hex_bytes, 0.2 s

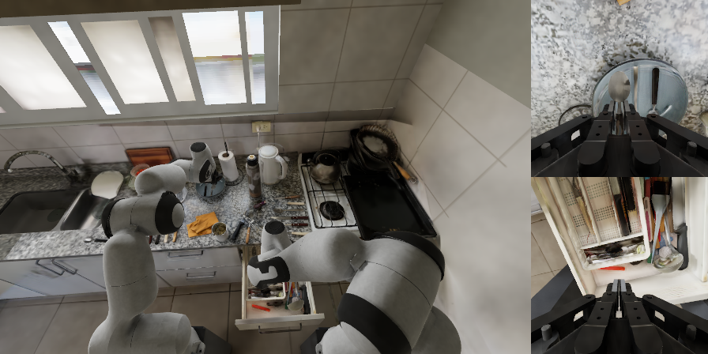R -6 986 312, -6 98 -16, 98 3 -19, 1. L -321 947 814, -2 98 21, -100 -2 -2, 9. Camera 1268, -2 75 67, 100 3 0

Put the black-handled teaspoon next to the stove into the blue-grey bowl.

6AF8078A57E685F786FFF7CA8518FA7ED7F67C3FFF
